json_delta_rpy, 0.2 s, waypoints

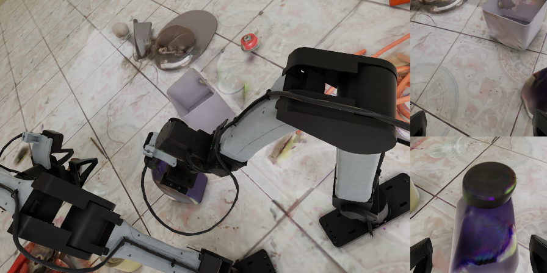R 259 160 161, 58 66 -48, 76 -65 2, 79. L 342 333 277, 62 -49 -62, -72 -66 -20, 84. Camera -225 -83 708, 67 18 -72, -29 -83 -48

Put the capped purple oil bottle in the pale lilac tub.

{"right": {"position": {"x": 17.7, "y": 4.1, "z": 34.4}, "rotation": {"roll": 5.9, "pitch": -3.2, "yaw": -3.4}, "grip": 0.80}, "left": {"position": {"x": 8.3, "y": 1.7, "z": 20.4}, "rotation": {"roll": -4.0, "pitch": -4.6, "yaw": 1.6}, "grip": 0.85}}
